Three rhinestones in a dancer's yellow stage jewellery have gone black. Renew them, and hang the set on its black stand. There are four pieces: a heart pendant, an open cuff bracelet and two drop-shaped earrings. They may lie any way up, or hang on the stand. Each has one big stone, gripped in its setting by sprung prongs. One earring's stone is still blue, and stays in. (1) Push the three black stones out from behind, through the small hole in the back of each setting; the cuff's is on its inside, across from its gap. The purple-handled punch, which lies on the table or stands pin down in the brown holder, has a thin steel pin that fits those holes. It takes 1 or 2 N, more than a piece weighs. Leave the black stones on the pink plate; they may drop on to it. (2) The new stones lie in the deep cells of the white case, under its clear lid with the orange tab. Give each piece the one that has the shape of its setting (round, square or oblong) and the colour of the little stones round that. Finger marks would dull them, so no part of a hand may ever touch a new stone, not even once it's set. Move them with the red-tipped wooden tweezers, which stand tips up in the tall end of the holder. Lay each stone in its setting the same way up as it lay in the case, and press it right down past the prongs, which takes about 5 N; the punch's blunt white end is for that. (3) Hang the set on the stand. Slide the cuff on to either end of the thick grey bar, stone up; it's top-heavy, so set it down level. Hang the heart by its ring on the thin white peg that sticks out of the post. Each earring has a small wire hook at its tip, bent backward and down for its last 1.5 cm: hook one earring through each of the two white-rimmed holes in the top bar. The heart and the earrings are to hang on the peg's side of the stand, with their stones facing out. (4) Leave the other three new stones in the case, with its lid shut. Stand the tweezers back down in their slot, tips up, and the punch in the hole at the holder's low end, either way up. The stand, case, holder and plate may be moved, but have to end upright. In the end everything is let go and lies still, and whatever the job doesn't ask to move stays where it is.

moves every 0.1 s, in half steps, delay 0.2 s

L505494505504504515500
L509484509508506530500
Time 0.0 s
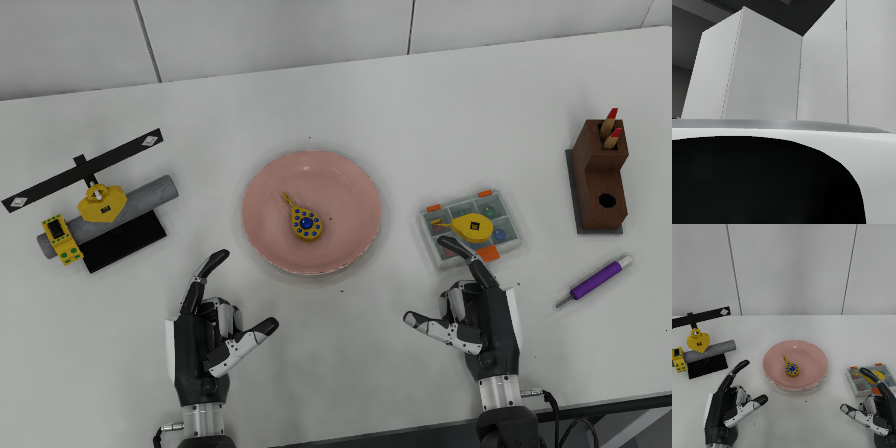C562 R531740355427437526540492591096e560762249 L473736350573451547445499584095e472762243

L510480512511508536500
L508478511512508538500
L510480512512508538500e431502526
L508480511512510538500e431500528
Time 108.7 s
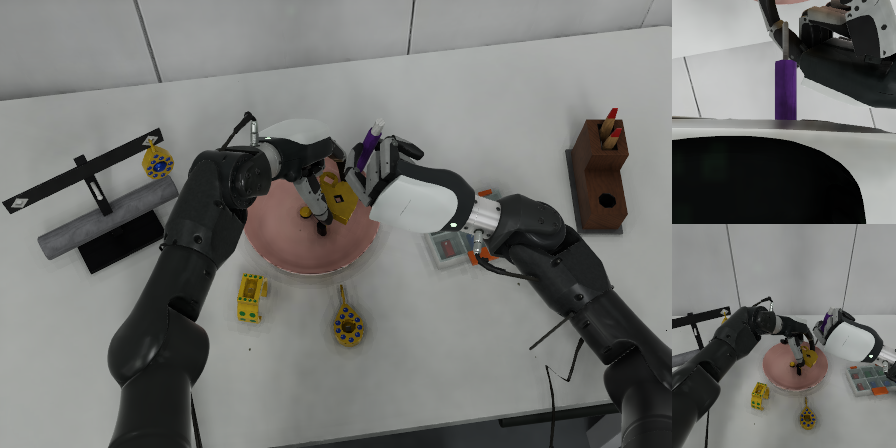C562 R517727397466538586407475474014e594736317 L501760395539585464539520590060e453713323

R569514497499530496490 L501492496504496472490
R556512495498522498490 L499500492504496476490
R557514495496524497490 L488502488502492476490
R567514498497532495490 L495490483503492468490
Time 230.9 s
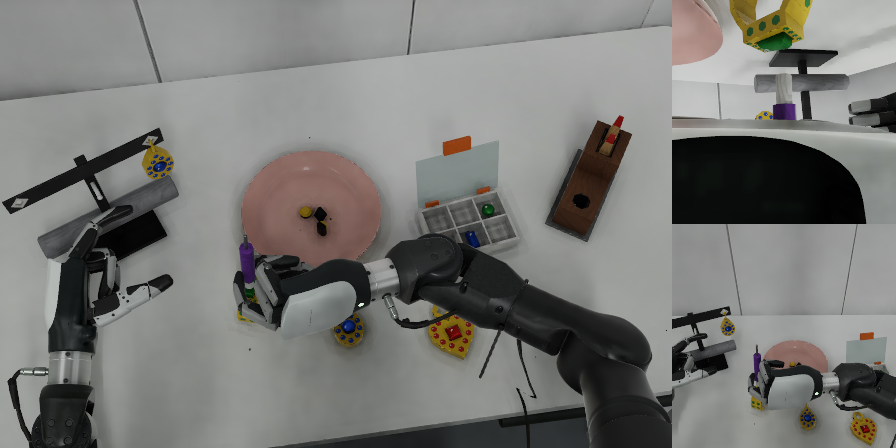C562 R473741360432544559432493427014e578731327 L443730363588489547452479585088e431756255

R498506502
R500510502
R500516500
R500514500
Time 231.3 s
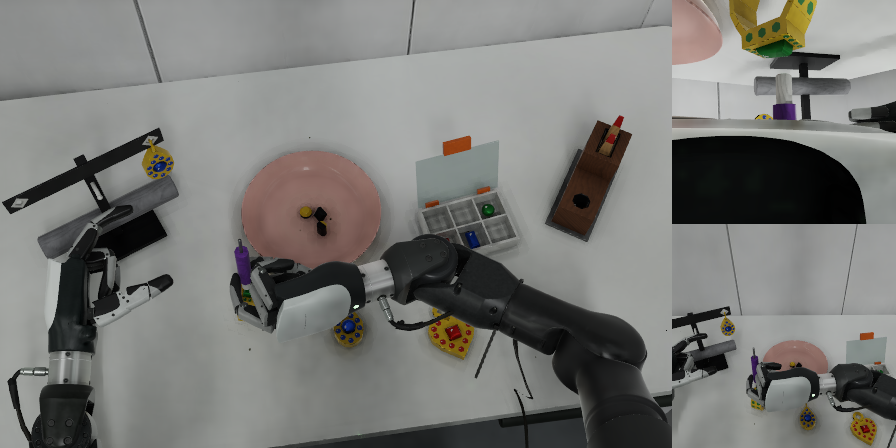C562 R472742360432543560432495427014e577731327 L443730363588489547452479585088e431756255

R500508498
R500504498
hold
hold
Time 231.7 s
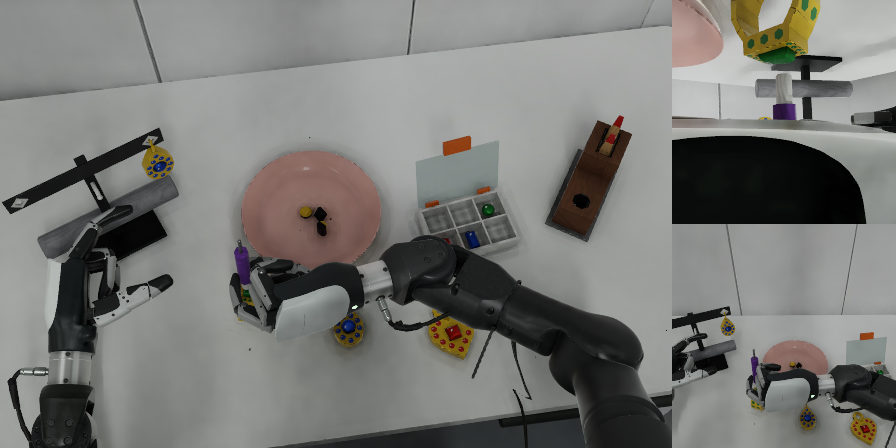C562 R472743361432543560432495427014e576731327 L443730363588489547452479585088e431756255

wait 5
R501502504501500496490
R501504508503500494490
R501508508
R501510506
R500506502
hold
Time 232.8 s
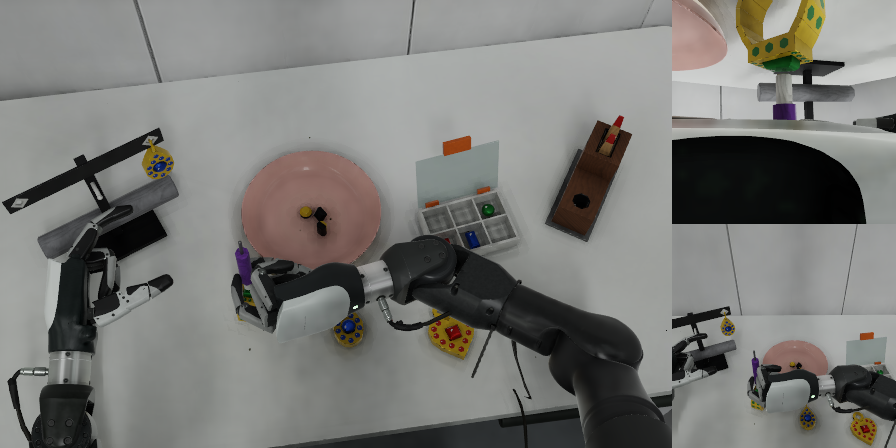C562 R473746361433544560432497427014e576731327 L443730363588489547452479585088e431756255

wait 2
R500502500
R502504502
R502506502
R500510502
R502514502499500496490
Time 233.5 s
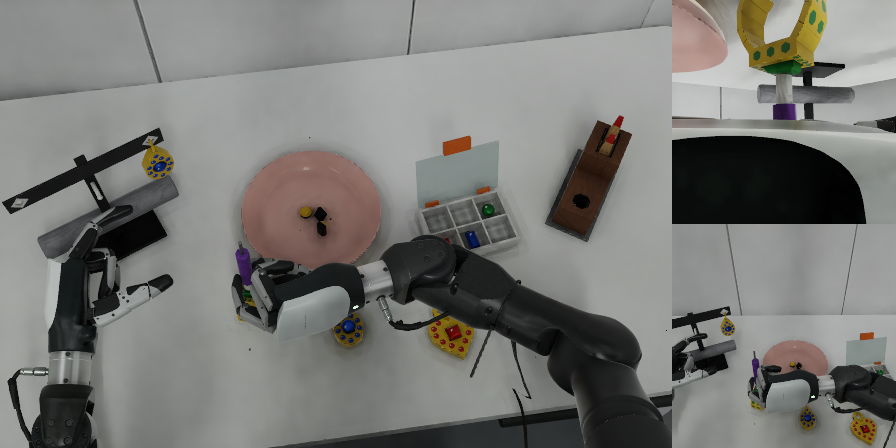C562 R472746361433544560432497426014e575731327 L443730363588489547452479585088e431756255

R504516501
R506518501499502494490
R506522501497502493490
R506524499497502493490
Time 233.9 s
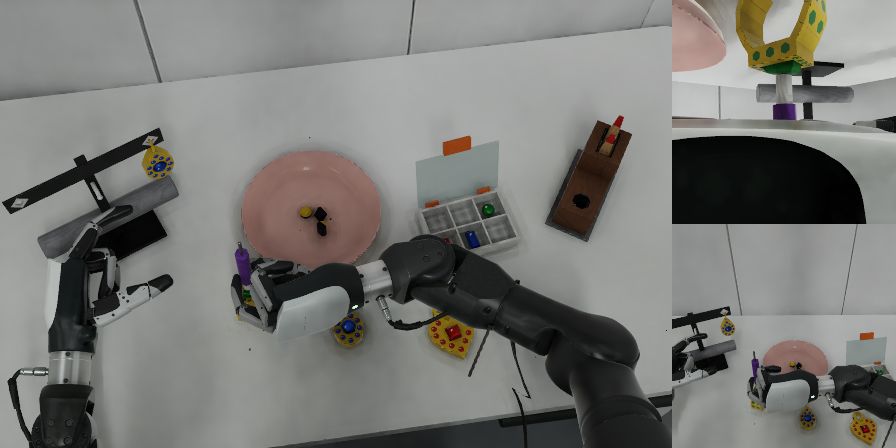C562 R472746361433543560433497426014e575731327 L443730363588489547452479585088e431756255

R506526499497502493490
R508530499495502491490
R508532499495502491490
R508534499495502491490e500514490
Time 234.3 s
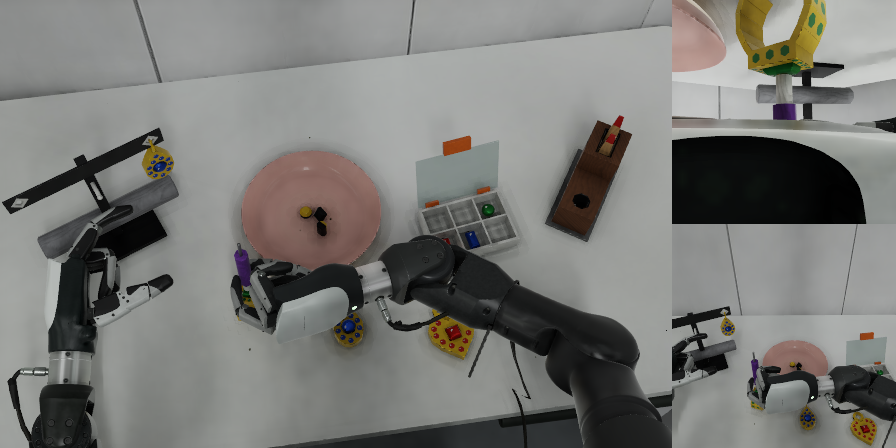C562 R472746361433544560432498426014e575732326 L443730363588489547452479585088e431756255

R510538498495502491490e500514488
R512542500493502491490
R512546498494502489490
R512550498494502487490
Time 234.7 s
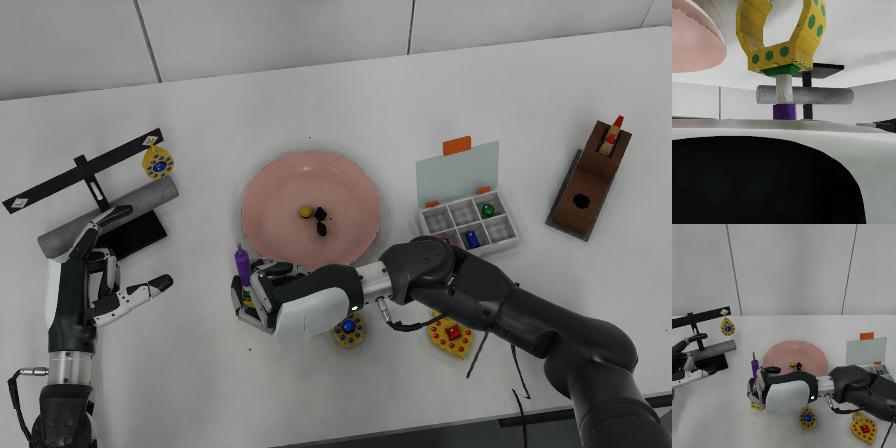C562 R472746361433543560433497426014e574732326 L443730363588489547452479585088e431756255

R513552496494502487490
R515556496494502485490
R515560496492502485490
R517564497492502485490
R500500500500500500490
hold
R502508500
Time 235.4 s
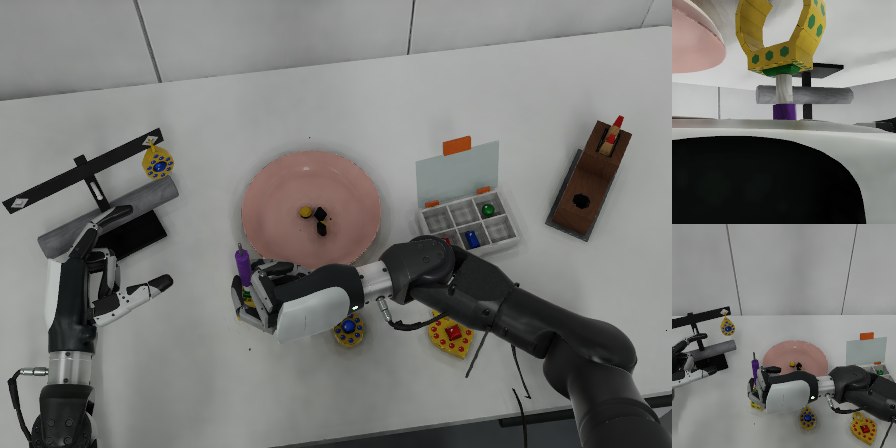C562 R472746361432543560433497426014e575732326 L443730363588489547452479585088e431756255

R504508501
R504490501
R504470501
R520470499500508502490
R536474502501516506490
R557496495501524506490
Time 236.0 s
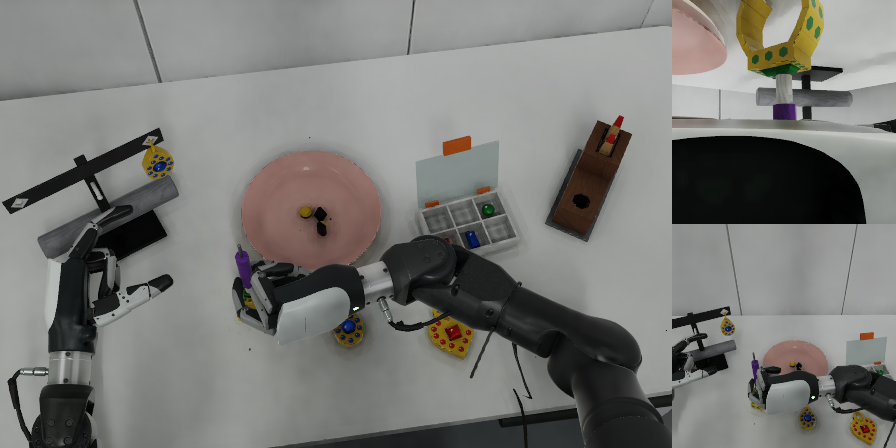C562 R473744361434544561431498427014e578733325 L443730363588489547452479585088e431756255

R571522489499528504490
R561524485497522506490
R560524481497524504490
R566522480498530502490
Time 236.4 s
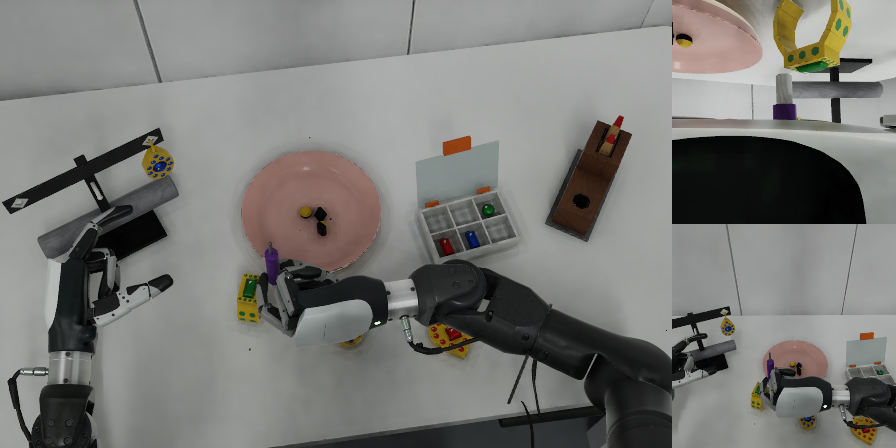C562 R484746360444543571420496439014e589737318 L443730363588489547452479585088e431756255

R560520479498526502490
R556522476496524499490e543530434
R554518478496524499490e538526437
R550516477494522499490
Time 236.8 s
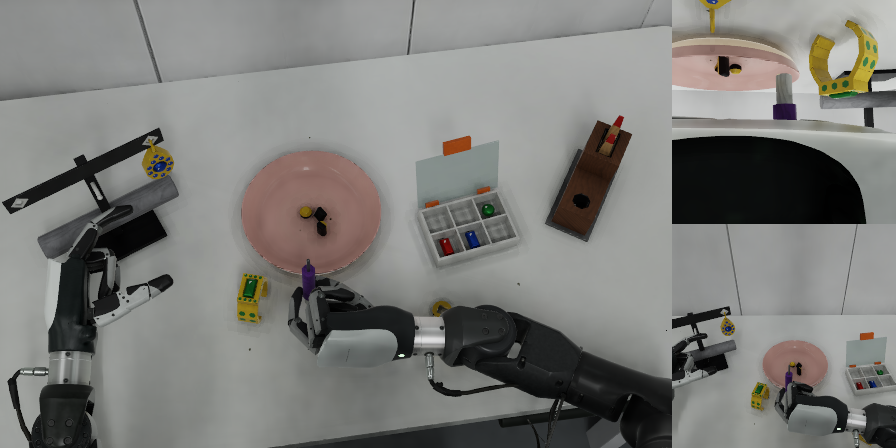C562 R495750357458542580411497455014e598742308 L443730363588489547452479585088e431756255

R537514484496514497490
R530512489498510498490
R527512494498510498490
R523512494498510498490
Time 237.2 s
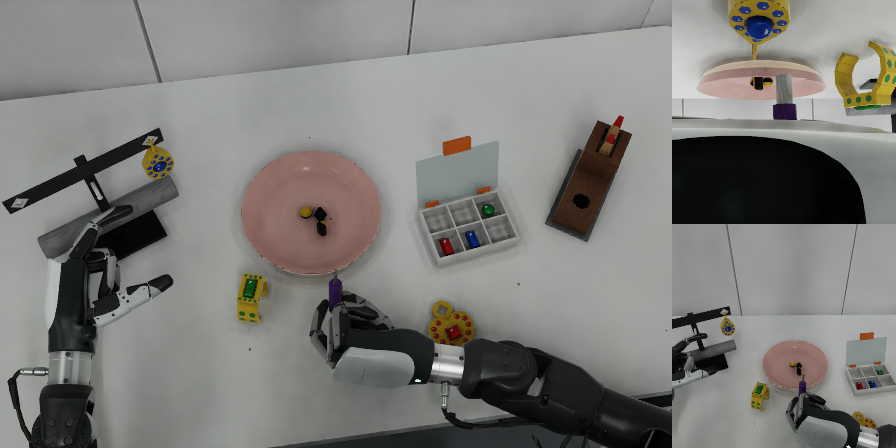C562 R502753353467544584406497465014e603745300 L443730363588489547452479585088e431756255

R519510495498508498490
R517508497498506500490
R512510500
R508512501
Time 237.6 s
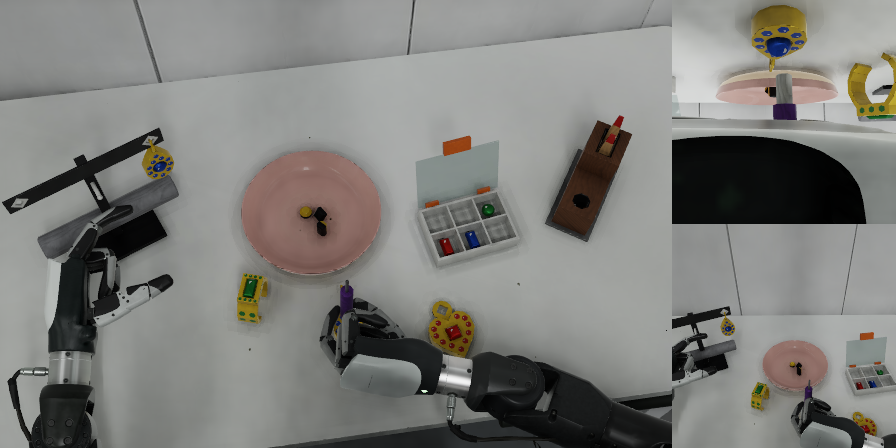C562 R505755352472545585405498470014e605746296 L443730363588489547452479585088e431756255

R504512503
R502512502
R502506500
hold
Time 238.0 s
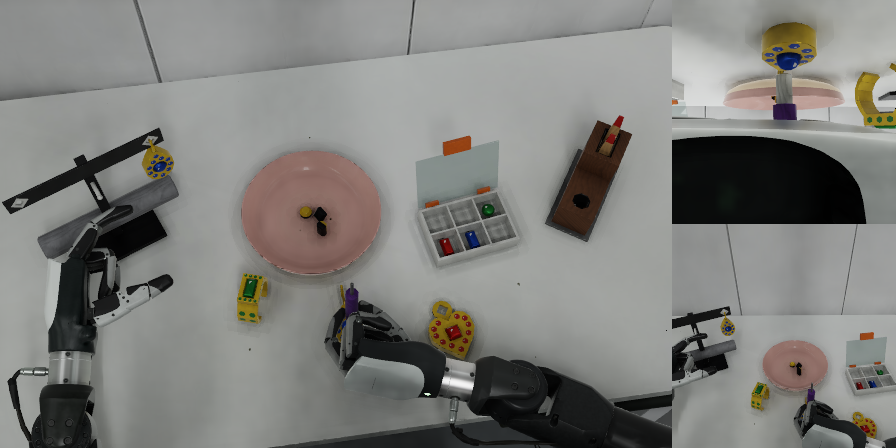C562 R507758353474546585404499471014e605746295 L443730363588489547452479585088e431756255

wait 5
R496500499
R492500501
R494500501
R498502502
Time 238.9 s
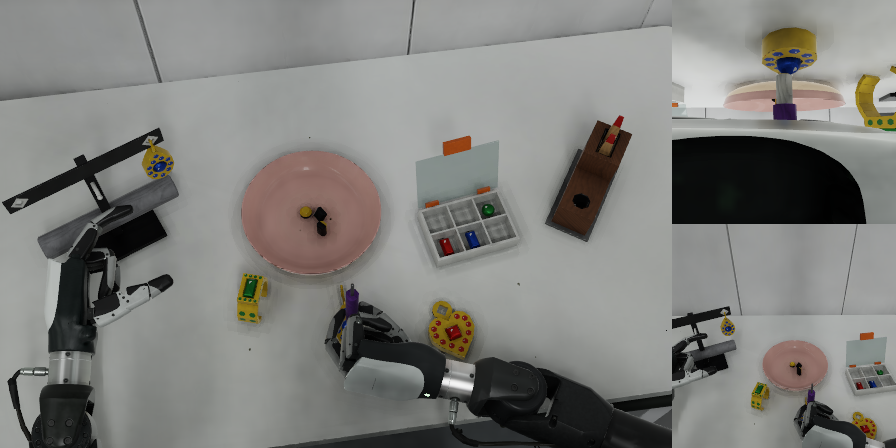C562 R506758352473545585404498471014e605746295 L443730363588489547452479585088e431756255

R500504502
hold
hold
hold
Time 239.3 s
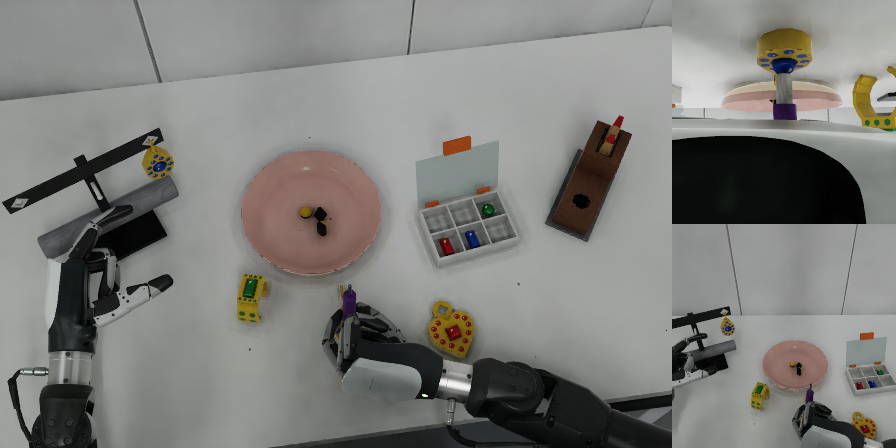C562 R506758352473546585404498471014e604747295 L443730363588489547452479585088e431756255

hold
R500502502
R500506502
R500508502
R500510500
R500512498
R503516496
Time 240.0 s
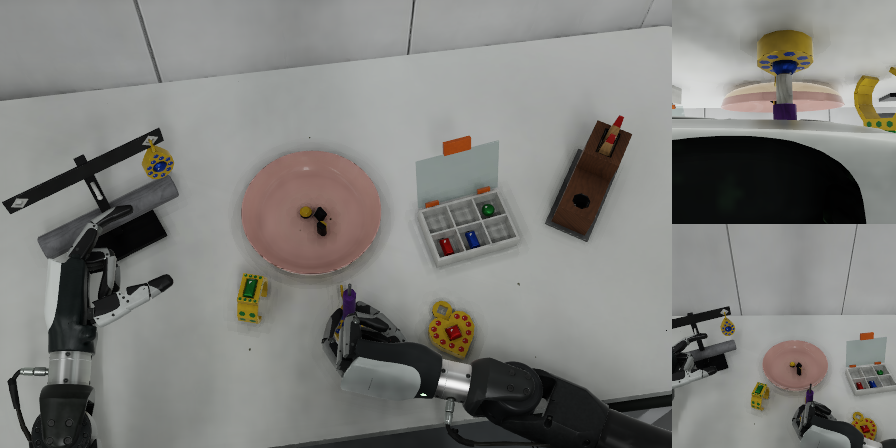C562 R506759353473545585404498471014e604747295 L443730363588489547452479585088e431756255

R503520496496500497490
R505522495495502495490
R505524495495502495490
R505528493495500493490
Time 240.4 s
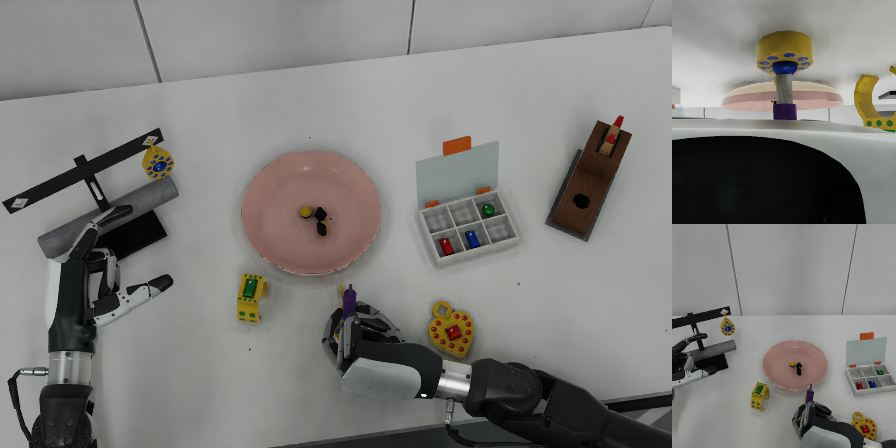C562 R506759353473544586404497471014e604747294 L443730363588489547452479585088e431756255

R507532493493500493490
R507532495493500493490
R507534493493500491490
R507538493493500491490
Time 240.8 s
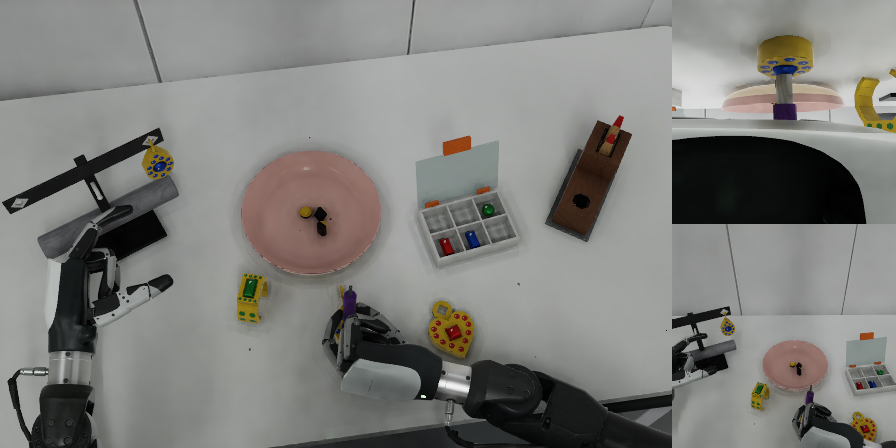C562 R506759353473544586404497472014e603747294 L443730363588489547452479585088e431756255

R507542493491500491490
R509546491491500491490
R509550491490502488490
R510554489490502486490
R512558488488500486490
R500500500500500500490
hold
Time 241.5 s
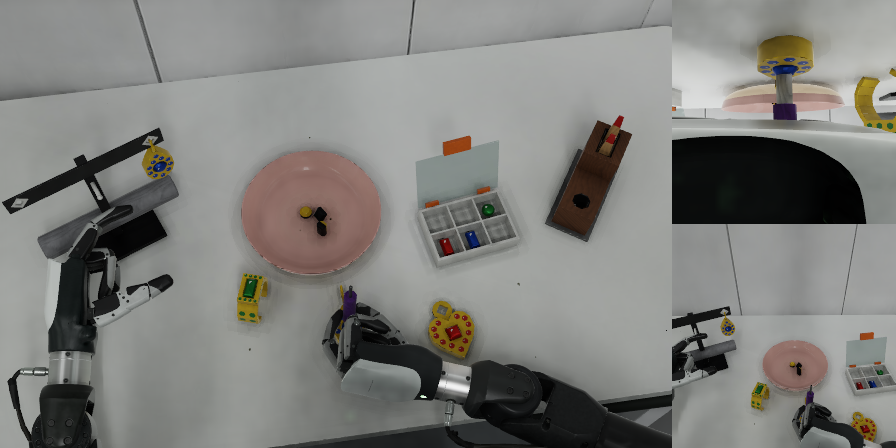C562 R506759353473544586404497472014e604747294 L443730363588489547452479585088e431756255

R502508500
R504508501
R506490501
R506470499
R529464498498496498490
R551464500500490500490
R572480503502490498490
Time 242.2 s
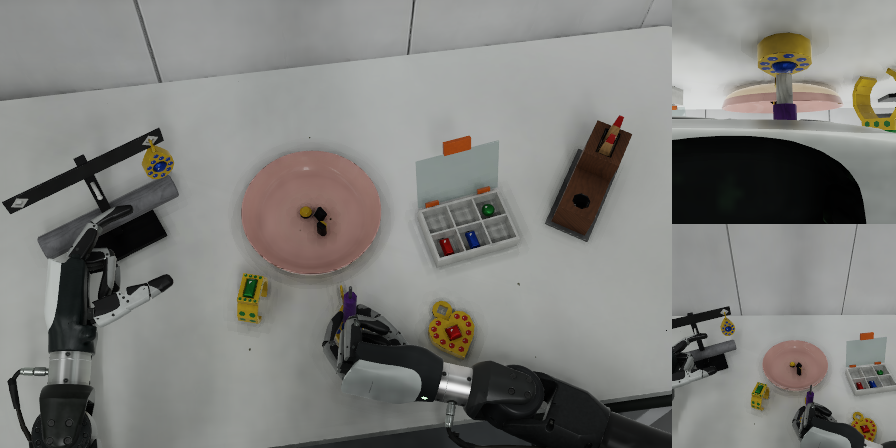C562 R507756351472546584405496470014e607745294 L443730363588489547452479585088e431756255

R581492503502490498490
R583498501502490498490
R560504503501494496490e532484475
R559504501501496496490e527490468
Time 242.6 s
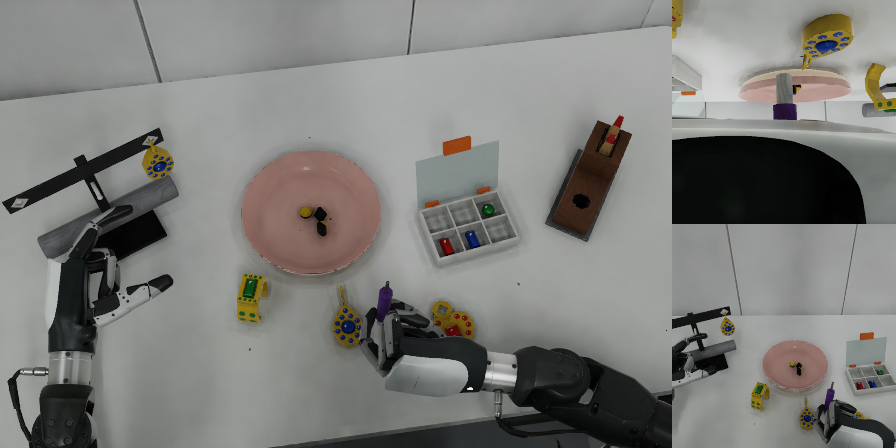C562 R520753351464545582408496462014e617739293 L443730363588489547452479585088e431756255

R565502498498494498490
R569506497498494498490
R562504502e525488471
R547506499498498498490e513500470
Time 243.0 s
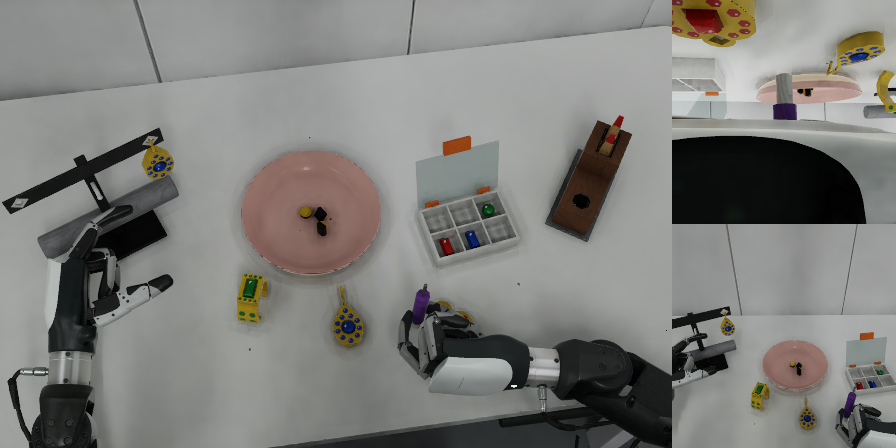C562 R531753350460545580410498457014e623735288 L443730363588489547452479585088e431756255

R539510498
R533510499
R529510498498500498490
R523504497e499510482
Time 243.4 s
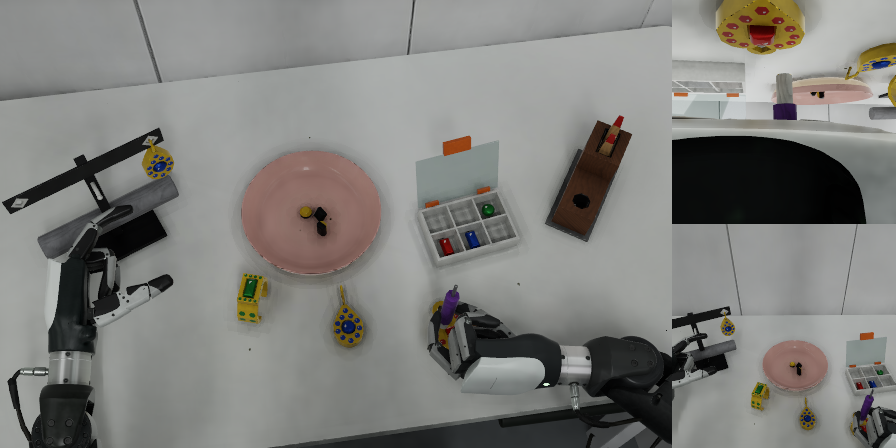C562 R538754349460546579410498456014e625734284 L443730363588489547452479585088e431756255

R514502500e493516481
R508508501
R502514500
R502518500
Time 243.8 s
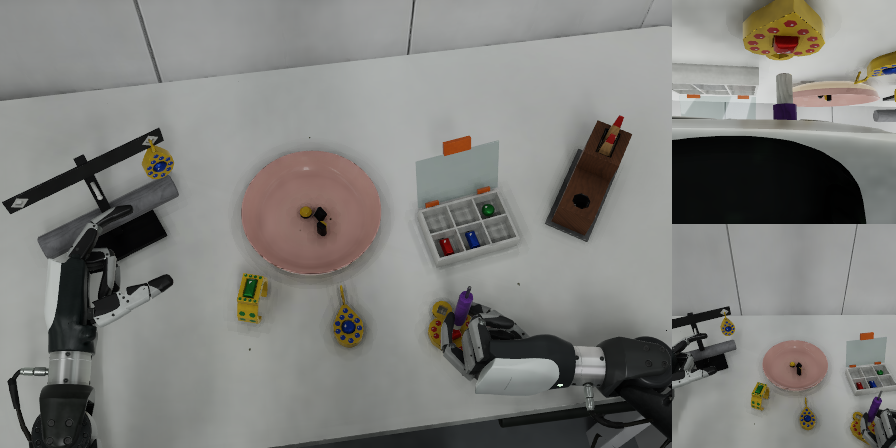C562 R541754349460545580411499455014e625735282 L443730363588489547452479585088e431756255

R502516500
R502508498
Re493510493
Re493510495
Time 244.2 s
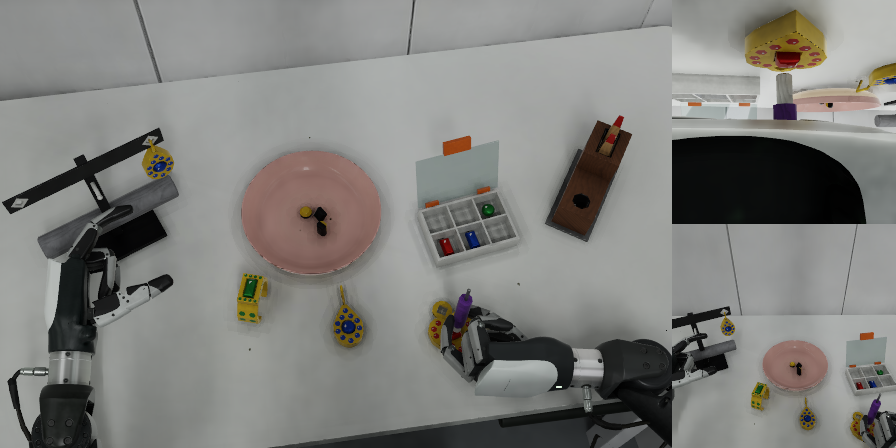C562 R542757350460546579410499456014e624736281 L443730363588489547452479585088e431756255

hold
hold
hold
hold
